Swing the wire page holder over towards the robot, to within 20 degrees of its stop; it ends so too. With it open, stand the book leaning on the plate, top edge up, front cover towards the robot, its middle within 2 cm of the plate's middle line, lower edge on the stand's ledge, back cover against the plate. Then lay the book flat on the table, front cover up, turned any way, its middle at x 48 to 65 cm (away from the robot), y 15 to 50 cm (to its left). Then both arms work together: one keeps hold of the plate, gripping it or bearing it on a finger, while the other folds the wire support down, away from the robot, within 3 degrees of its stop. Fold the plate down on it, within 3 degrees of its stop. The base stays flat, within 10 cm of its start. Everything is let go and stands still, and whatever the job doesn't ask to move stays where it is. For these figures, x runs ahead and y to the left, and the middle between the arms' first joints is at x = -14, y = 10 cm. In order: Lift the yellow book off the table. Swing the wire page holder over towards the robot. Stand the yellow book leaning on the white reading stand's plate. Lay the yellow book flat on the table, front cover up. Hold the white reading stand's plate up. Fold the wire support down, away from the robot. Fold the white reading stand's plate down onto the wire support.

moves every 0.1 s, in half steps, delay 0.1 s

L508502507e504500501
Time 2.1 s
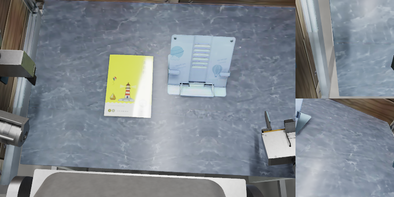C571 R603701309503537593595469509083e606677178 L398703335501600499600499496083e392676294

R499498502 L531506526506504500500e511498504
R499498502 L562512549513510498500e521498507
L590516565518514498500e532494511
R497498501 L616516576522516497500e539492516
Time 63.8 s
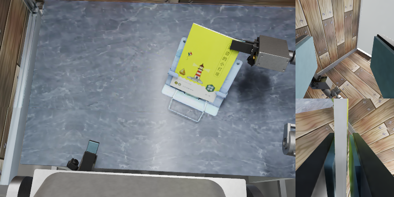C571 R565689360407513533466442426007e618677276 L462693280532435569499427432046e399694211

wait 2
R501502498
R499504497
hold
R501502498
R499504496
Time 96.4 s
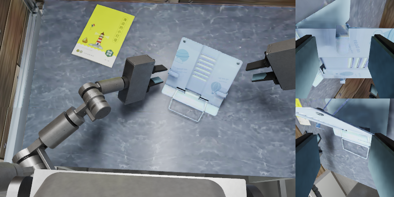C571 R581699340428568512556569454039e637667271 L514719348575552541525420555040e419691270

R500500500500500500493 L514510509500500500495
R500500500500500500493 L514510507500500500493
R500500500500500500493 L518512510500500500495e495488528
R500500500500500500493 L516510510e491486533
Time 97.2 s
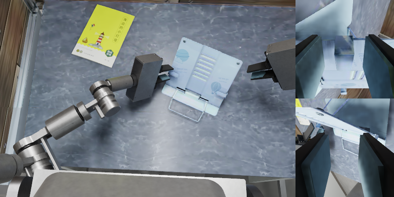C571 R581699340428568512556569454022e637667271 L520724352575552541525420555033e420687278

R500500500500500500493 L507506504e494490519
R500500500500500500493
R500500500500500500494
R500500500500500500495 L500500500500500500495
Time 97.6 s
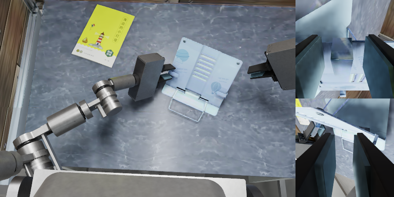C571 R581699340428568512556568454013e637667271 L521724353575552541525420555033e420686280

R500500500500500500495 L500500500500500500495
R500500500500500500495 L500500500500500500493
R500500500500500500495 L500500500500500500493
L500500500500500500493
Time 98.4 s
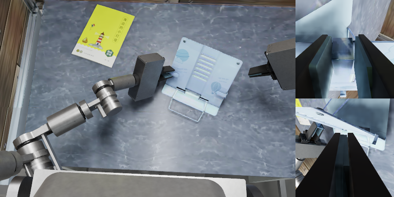C571 R581699340428568512556568454000e637667271 L521725353575552541525420555017e420686280

L500500500500500500493
L500500500500500500495
L500500500500500500495
L500500500500500500506
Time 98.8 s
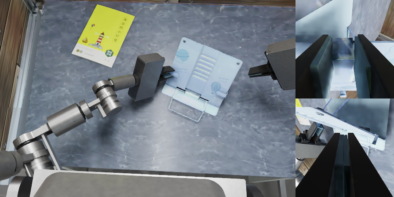C571 R581699340428568512556568454000e637667271 L521725353575552541525420555016e420686280

hold
L498500495508500496500
L496500492515500493500
L497504490515500494500
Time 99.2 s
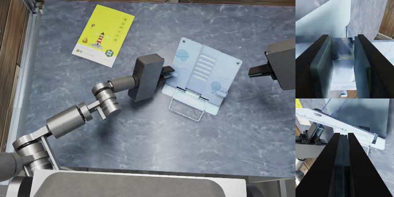C571 R581699340428568512556568454000e637667271 L521724352576549543523418552016e419687278

L497502490513500494500
L497502490513500494500
L494502492512500496500
L496500492510500495500
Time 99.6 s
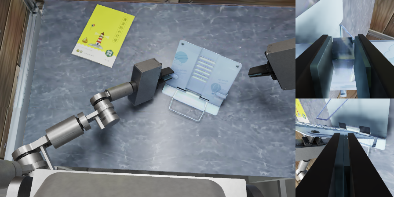C571 R581699340428568512556568454000e637667271 L521724351578539548519411542016e418690272

L498502495508500496500
L498502495508500496500
L498500495508500496500
L498502495508500496500
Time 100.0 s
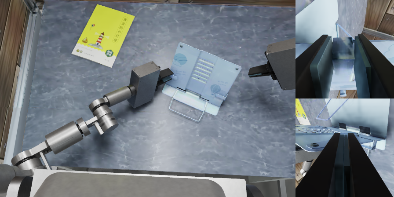C571 R581699340428568512556568454000e637667271 L520723350580533551516408536016e417692268

L498500495508500496500
L498502495507500498500
hold
L499500497503500499500
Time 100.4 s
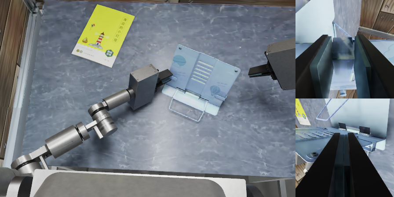C571 R581699340428568512556568454000e637667271 L520723349580528552513406531016e417693265

L498500495505500498500
L498502495508500496500
L498502495508500496500
L498502495507500498500
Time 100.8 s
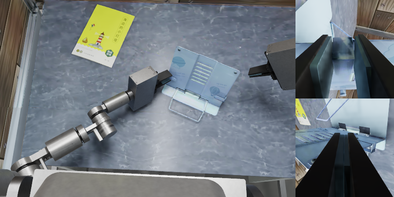C571 R581699340428568512556568454000e637667271 L519723348581524554511404526017e417694264

L497500497507500498500
L497502497505500498500
hold
hold
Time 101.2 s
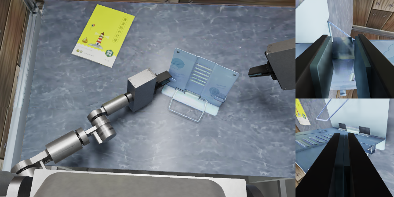C571 R581699340428568512556568454000e637667271 L519723348581520555509403522017e417694262

hold
hold
R473528510e482512502
R411588525499502502500e444538510
R364628521e412554510
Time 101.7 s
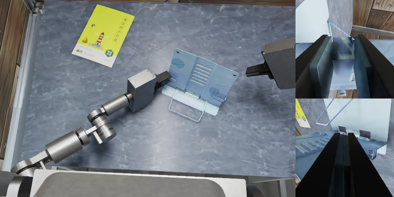C571 R577704342428568514556569454000e634669272 L519723348581520555509403522017e417694262

R385602503498498499500e426542506
R447542494e468518502
R488506498
hold
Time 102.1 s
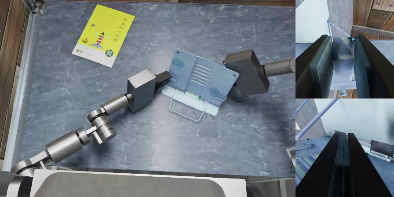C571 R558720343428568512556568454000e622676273 L519723348581520555509403522017e417694262

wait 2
R493508502
R484518505
R486514504
R487512502
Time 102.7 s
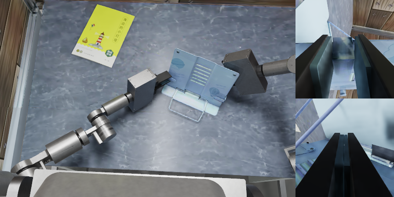C571 R557722344428568513556569453000e621676274 L519723348581520555509403522017e417694262

R482516504
R484512503
R487512506503500499500
R488514511
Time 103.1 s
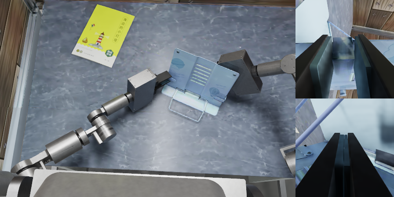C571 R554725346428568514556569454000e618677274 L519723348581520555509403522017e417694262

R494504517501502498500
R502494524501506496500
R502492518
R503494516503504499500
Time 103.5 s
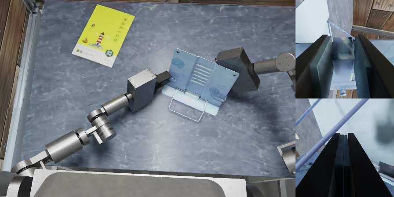C571 R553726349430569516556568453000e617676276 L519723348581520555509403522017e417694262

R504494525503506497500
R502496518503506499500
R502494518503506499500
R504494525503508497500
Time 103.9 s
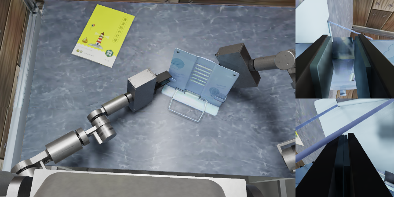C571 R554724353431570520555568452000e616675277 L519723348581520555509403522017e417694262

R502496520503506497500
R500498517501506496500
R502498524503508497500
R502498518
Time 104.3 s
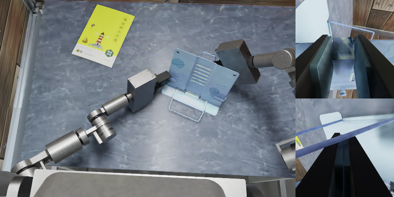C571 R555724358435571526554568450000e615675278 L519723348581520555509403522017e417694262

R504502518503506499500
R506504525503510497500
R503502516501506498500
R505504516503506499500
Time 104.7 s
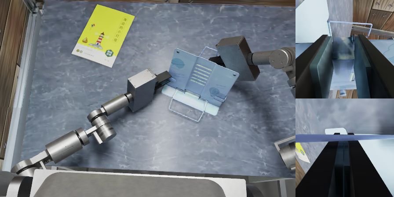C571 R556724363437572531553568449000e614675279 L519723348581520555509403522017e417694262

R509510522503510497500
R504508512501506498500
R501484509
R504462512
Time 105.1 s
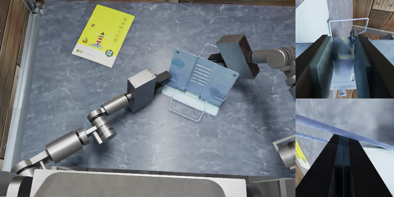C571 R557725366440572535551568447000e614674280 L519723348581520555509403522017e417694262

R506456515501502498500
R507456517
R507472523504500493500
R507488528508502488500
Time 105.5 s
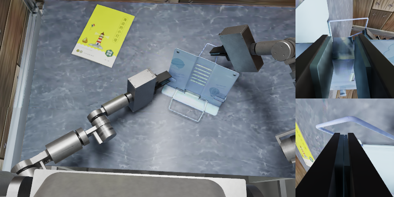C571 R558716370441573535552567448000e614671283 L519723348581520555509403522017e417694262

R504492525508502488500
R504500525506502489500
R506506525505502491500
R504506518504502493500
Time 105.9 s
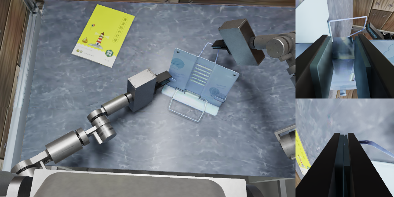C571 R560716375449576540557565450000e613669285 L519723348581520555509403522017e417694262

R504512512
R504520512500504500500
R503516510
R502516507498502499500
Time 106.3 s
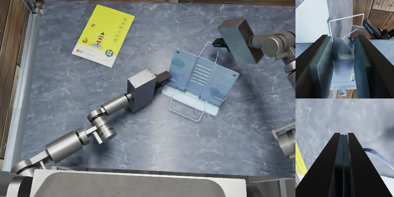C571 R561718379451576543557565450000e611668287 L519723348581520555509403522017e417694262

R505522510498504499500
R504518508
R504516508500504500500
R506520513500506500500
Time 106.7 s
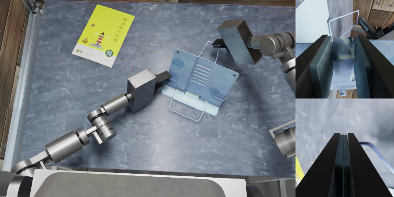C571 R562722381453577543556564448000e609668287 L519723348581520555509403522017e417694262

R503516510
R502518507500504500500
R503524510500506500500
R502518505
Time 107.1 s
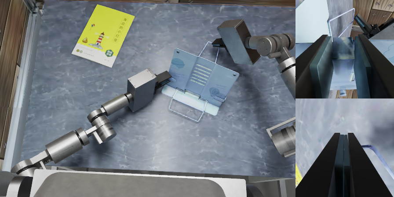C571 R563726383454576546554565446000e607668288 L519723348581520555509403522017e417694262

R502518505500504500500
R504524508500506500500
R501518504
R499516502500504500500
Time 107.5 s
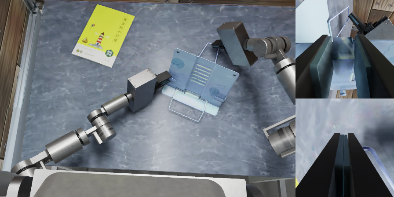C571 R564731384456576547552564444000e605668288 L519723348581520555509403522017e417694262

R501520503500506500500
R502524501500506500500
R499522502
R500514500
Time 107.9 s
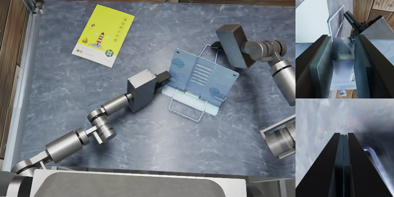C571 R564735385458576549550565442000e604669288 L519723348581520555509403522017e417694262

R500502500
R501456492
R503414484
R516416461501496498500
